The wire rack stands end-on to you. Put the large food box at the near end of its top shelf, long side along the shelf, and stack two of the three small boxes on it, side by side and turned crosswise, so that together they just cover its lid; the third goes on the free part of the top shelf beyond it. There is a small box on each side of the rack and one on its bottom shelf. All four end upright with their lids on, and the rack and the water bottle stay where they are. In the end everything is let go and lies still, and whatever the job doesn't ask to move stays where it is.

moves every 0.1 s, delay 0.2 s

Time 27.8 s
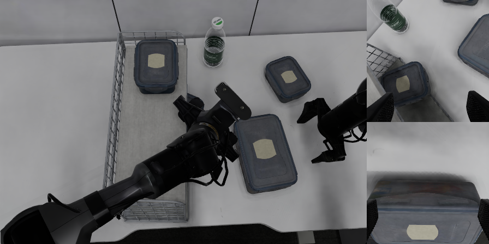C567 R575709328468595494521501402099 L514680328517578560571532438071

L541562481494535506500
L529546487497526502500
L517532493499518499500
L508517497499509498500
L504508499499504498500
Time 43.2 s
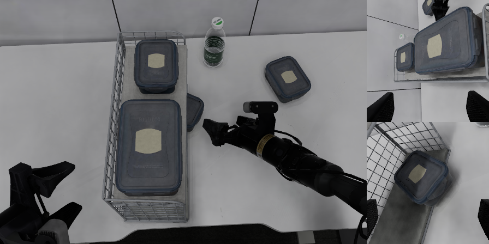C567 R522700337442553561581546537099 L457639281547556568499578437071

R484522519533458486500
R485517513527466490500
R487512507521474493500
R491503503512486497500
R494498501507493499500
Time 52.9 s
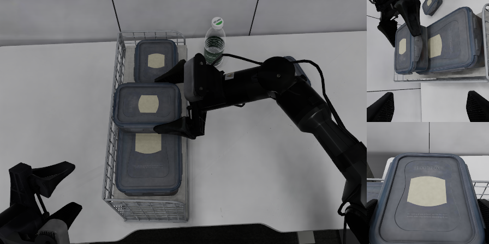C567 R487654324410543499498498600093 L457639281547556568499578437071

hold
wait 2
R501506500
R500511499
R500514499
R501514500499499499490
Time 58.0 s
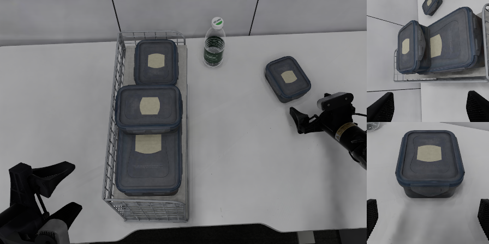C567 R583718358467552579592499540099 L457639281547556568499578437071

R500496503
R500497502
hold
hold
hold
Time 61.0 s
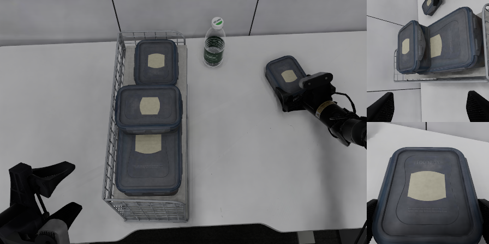C567 R576724376466549580592499540093 L457639281547556568499578437071

R500502499
R501502498
R501502498
R501502499
R500502499
R500502499
R500492498
R500483498
R497467496498504498490
R493452495499508497490
R487437491501511497490
R483429488503512498490
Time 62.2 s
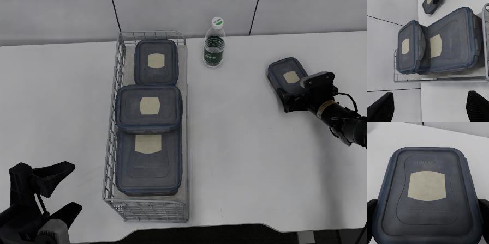C567 R577723374468553579593499538093 L457639281547556568499578437071

R479425481504511499490
R477424475504508499490
R473423469505504500490
R471423466506500501490
R468425463507496501490
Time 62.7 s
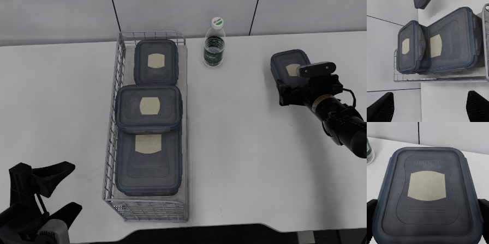C567 R571698365486558581597494522093 L457639281547556568499578437071

R466427462507493502490
R464429460507489502490
R462431458508485503490
R459432457509482504490
R457430457510480504490
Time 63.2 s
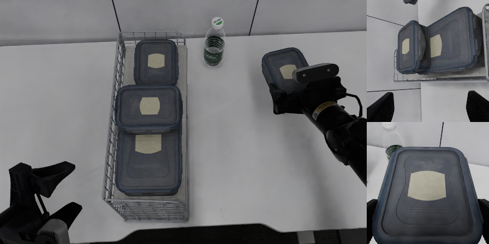C567 R558673347480556580596495528093 L457639281547556568499578437071

R455431456510478504490
R454433455510476504490
R452438452509473504490
R450441450509471505490
R448446449508469505490
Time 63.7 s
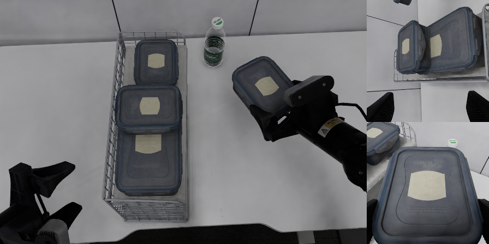C567 R541654327453552571583498556093 L457639281547556568499578437071

R446450448507467505490
R443459449506464504490
R441467451505462504490
R440483461504463502490
R440494469503464501490
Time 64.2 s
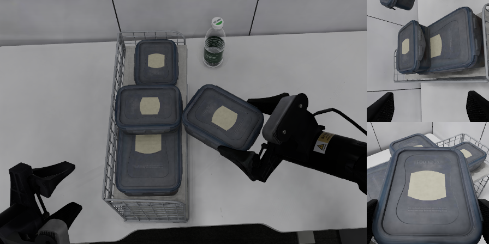C567 R522640307426548546553500585093 L457639281547556568499578437071

R446507482503470501490
R452515490503476501490
R461519498504485501490
R467519502505491502490
R476510504505496503490
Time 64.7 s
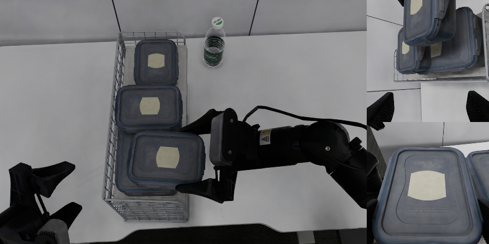C567 R499645294414550504506502600093 L457639281547556568499578437071

R483504506505500504490
R490497506504502504490
R494493505503503503490
R497490505503503503490
R498490505503503503490
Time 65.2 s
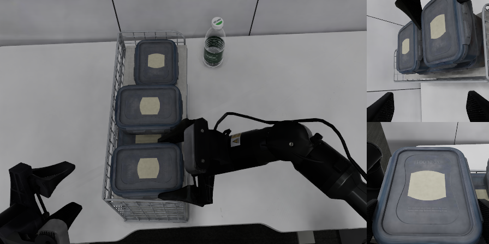C567 R490654293414551496495501600093 L457639281547556568499578437071

R498490505503503503490
R498489505503503503490
R498490504502502503490
R499491502502501502490
R500492501
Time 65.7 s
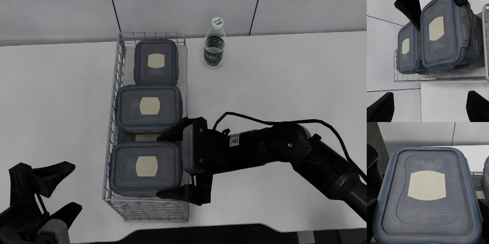C567 R489654294414551497497500600093 L457639281547556568499578437071

R500493501
R500495500
R500498500
hold
hold
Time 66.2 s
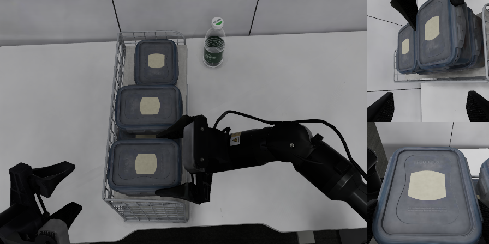C567 R489652294413549499498498600093 L457639281547556568499578437071

hold
R500501505
R500503509
R501506512
R501512513499499500490
R501515509
R500515503
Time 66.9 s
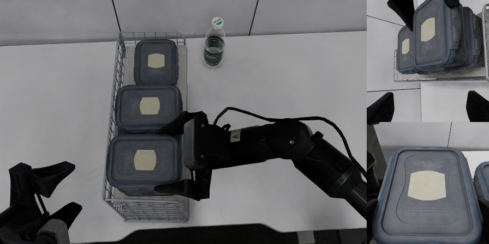C567 R489652296412548500498497600093 L457639281547556568499578437071

R501515499
R501515498
R501513499
R501511500
R501510501498500499514
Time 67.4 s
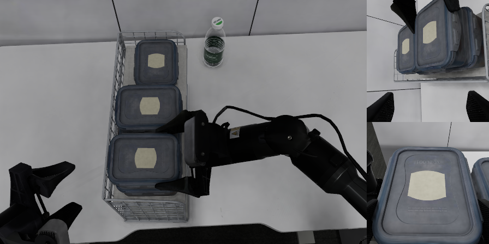C567 R489654297412547499497497600093 L457639281547556568499578437071

R501509501498500499508
R501508501499500499506
R501508501
R501507501
R501504501
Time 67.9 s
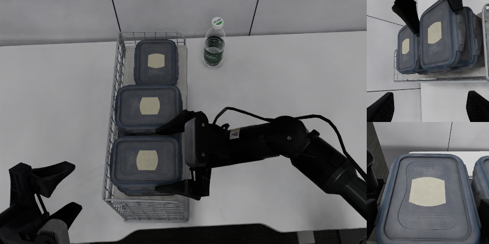C567 R489655297412547498497498600099 L457639281547556568499578437071

R501502501
hold
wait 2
R505497499
R510494498
R521485497
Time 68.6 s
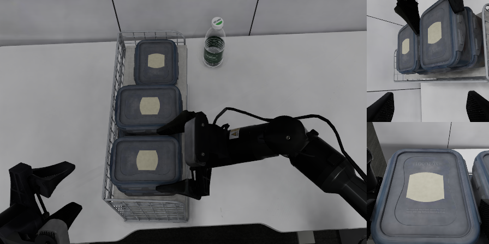C567 R489656298412548499497498600099 L457639281547556568499578437071

R531477495
R539471492
R542468490
R535472490
R527477491
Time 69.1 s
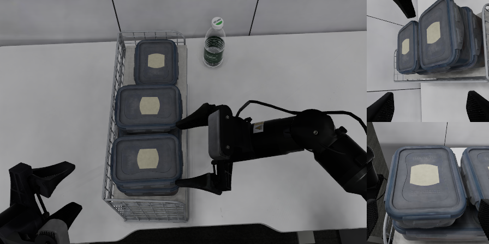C567 R499650299412548500499498600099 L457639281547556568499578437071

R515485493
R507490494
R503493495
R502494496
R502494496
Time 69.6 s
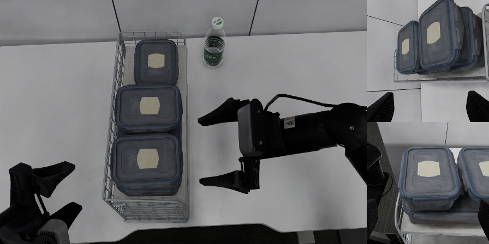C567 R508645298412548499498498600099 L457639281547556568499578437071

R501494496
R501495497
R501497498
hold
hold
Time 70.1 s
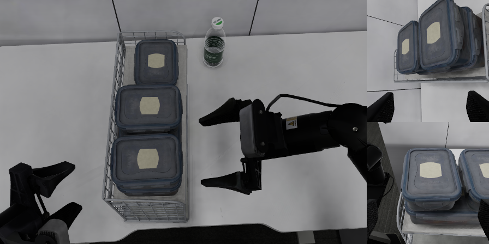C567 R508643297412547499498498600099 L457639281547556568499578437071

hold
hold
hold
hold
hold
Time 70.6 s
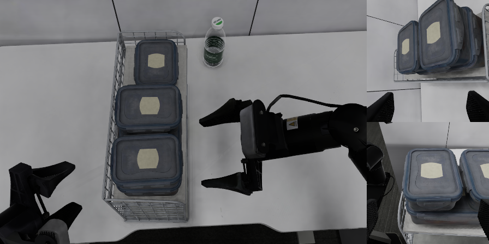C567 R508643297412547499497498600099 L457639281547556568499578437071

hold
hold
hold
hold
hold
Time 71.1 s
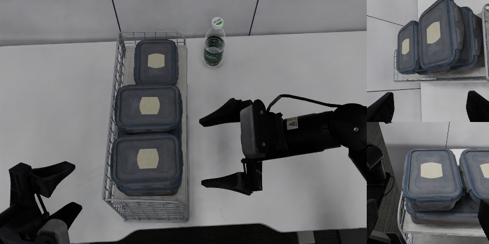C567 R508643297412547499497498600099 L457639281547556568499578437071

hold
hold
hold
hold
hold
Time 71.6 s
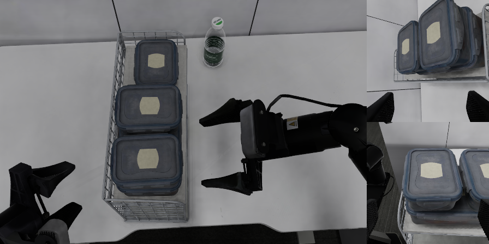C567 R508643297412547499497498600099 L457639281547556568499578437071

done
